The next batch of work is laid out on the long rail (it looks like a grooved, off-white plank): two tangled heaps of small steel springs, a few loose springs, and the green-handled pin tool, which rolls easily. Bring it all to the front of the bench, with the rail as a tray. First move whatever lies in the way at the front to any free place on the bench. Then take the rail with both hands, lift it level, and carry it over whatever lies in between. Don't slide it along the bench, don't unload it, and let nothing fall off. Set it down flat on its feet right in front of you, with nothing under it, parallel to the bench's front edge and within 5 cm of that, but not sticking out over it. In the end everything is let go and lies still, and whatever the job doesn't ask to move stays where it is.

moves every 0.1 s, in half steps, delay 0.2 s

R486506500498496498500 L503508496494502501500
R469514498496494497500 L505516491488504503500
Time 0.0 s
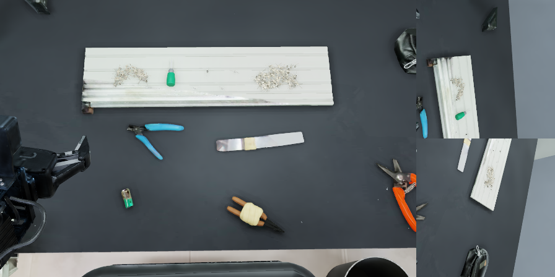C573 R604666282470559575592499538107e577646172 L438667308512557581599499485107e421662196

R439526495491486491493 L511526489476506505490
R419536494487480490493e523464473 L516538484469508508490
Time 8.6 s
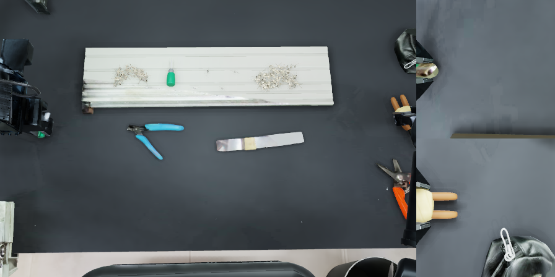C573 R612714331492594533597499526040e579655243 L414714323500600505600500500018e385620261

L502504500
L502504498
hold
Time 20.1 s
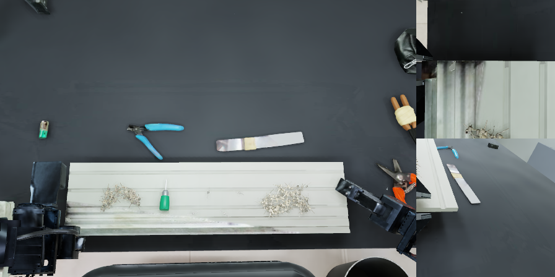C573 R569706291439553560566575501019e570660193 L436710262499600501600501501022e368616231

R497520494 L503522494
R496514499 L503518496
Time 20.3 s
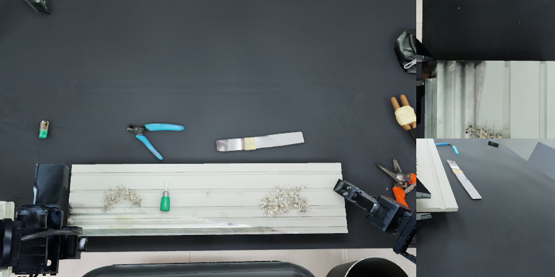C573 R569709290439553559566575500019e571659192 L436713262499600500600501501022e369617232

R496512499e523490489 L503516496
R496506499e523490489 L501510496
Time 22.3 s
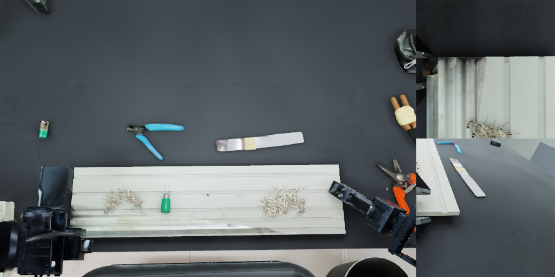C573 R568711290438553559565576501028e574658191 L437715262501600500600499500032e370619232

L494502499
L496502497
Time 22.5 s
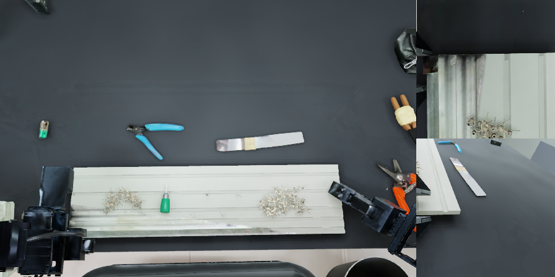C573 R568711290438553558566576501026e576657190 L437715262500600500600500500039e370619232

L496502497
L498502496
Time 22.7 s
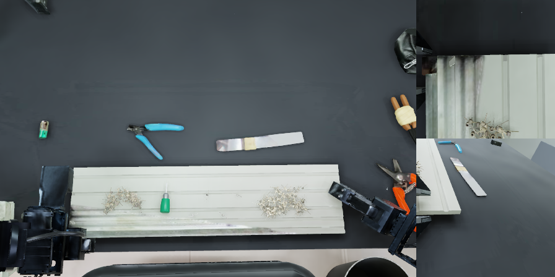C573 R568711290438553558566576500026e576657190 L437715262500600500600500500040e370619232

R512492501 L497490494
R520484502 L497478492
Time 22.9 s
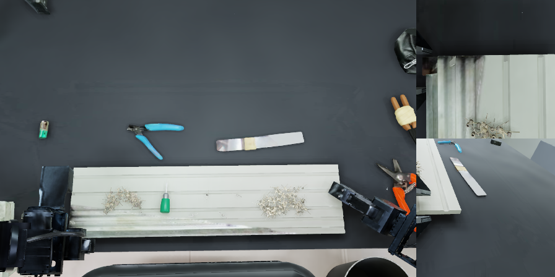C573 R568711290439553558566575500026e576657190 L437715262500600500600500500040e370619232

R530466500 L499462490
R534452500 L497450492
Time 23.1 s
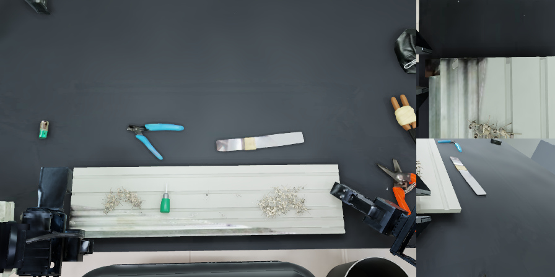C573 R569711289439554558566575500026e577657190 L436714261499600500600501500040e369618232

R540440497e541478491 L493440495
R540434495e545474488 L491436495
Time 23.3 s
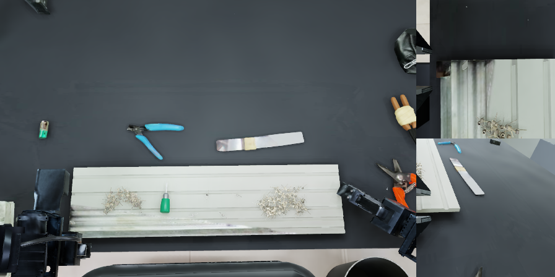C573 R573706289439554558566575499026e580655190 L436709259499600499600501500040e368614230

R535454490 L492448499
R522466495 L494462501
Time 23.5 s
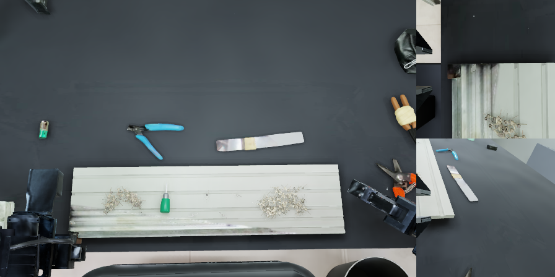C573 R577700288439553558565576500026e583653189 L435702258500600499600500500040e366610229

R508480499 L498480502
R504490501e511492493 L500492504
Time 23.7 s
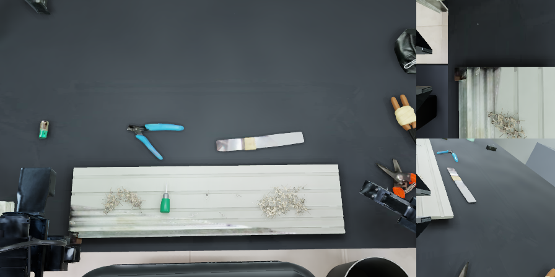C573 R579696287439554558566575499026e585652189 L434699257500600499600500500040e365607227

R498496502e509492493 L502498504
L502498504
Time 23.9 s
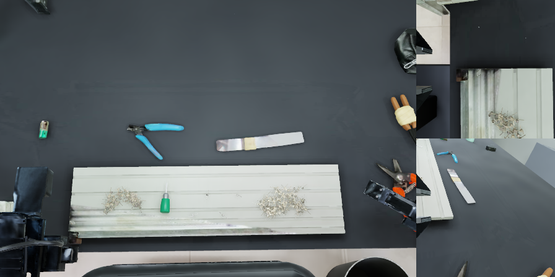C573 R580695288439553559566575500026e586652188 L434698257499600500600501500040e365606227

L502498504
L502498504
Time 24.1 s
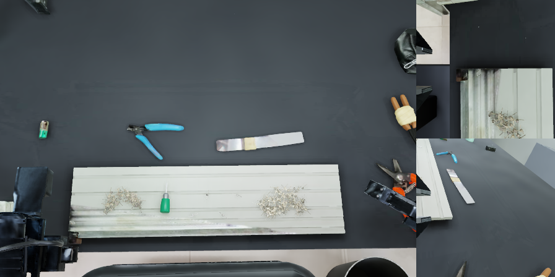C573 R580696287439554558566575500026e587651188 L434698257499600500600501500040e365606227

hold
hold
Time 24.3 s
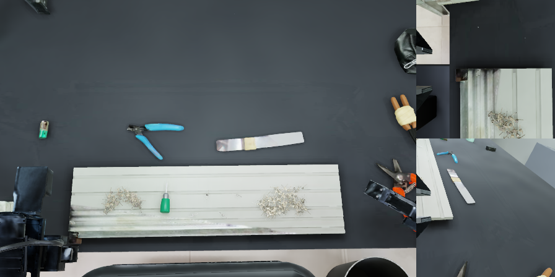C573 R580696287439554558566575500026e587651188 L434698258499600500600501500040e365606227

hold
hold
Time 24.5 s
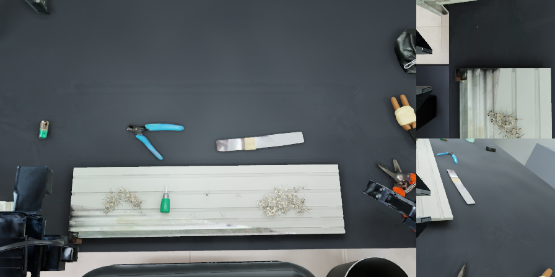C573 R580695287439554558566575500026e587651188 L434698258500600500600500500040e365606227

hold
hold
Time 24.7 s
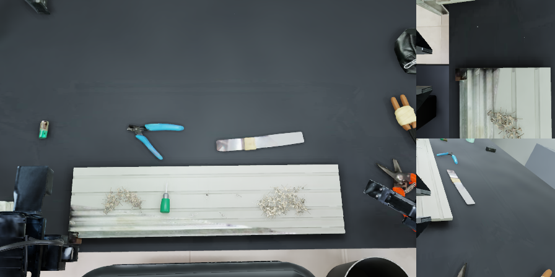C573 R580695287439554558566575500026e587651188 L434698258500600500600500500040e365606227

hold
hold
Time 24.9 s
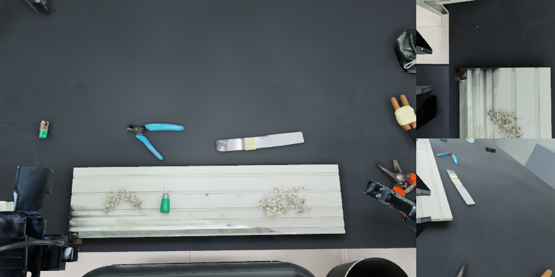C573 R580695287439553558566575500026e587651188 L434698258500600500600500500040e365606227

hold
hold
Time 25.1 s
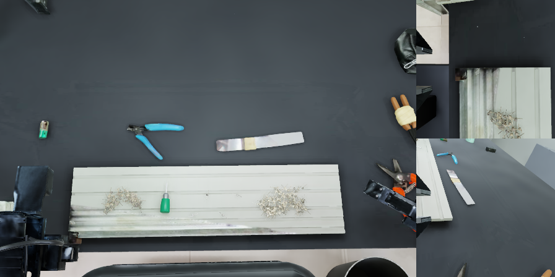C573 R580695287439554558566575500026e587651188 L434698258500600500600500500040e365606227

hold
hold
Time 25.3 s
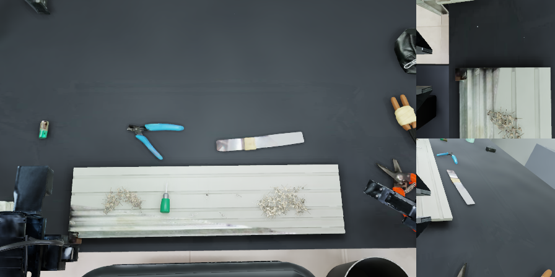C573 R580695287439554558566575500026e587651188 L434698258500600500600500500040e365606227

hold
hold
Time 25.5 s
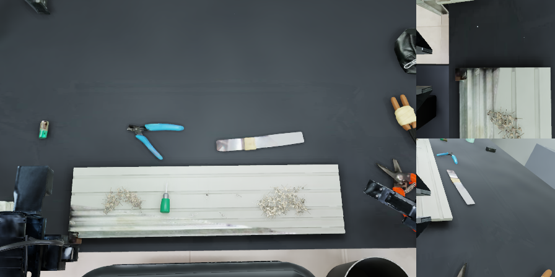C573 R580695287439554558566575500026e587651188 L434698258500600500600500500040e365606227

hold
hold
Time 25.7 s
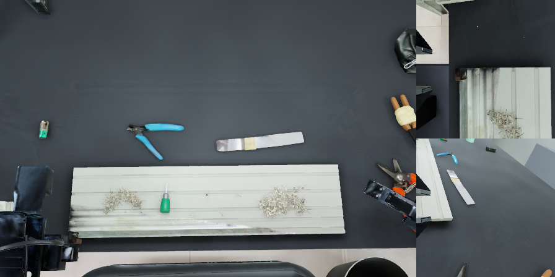C573 R580695287439554558566575500026e587651188 L434698258500600500600500500040e365606227

done
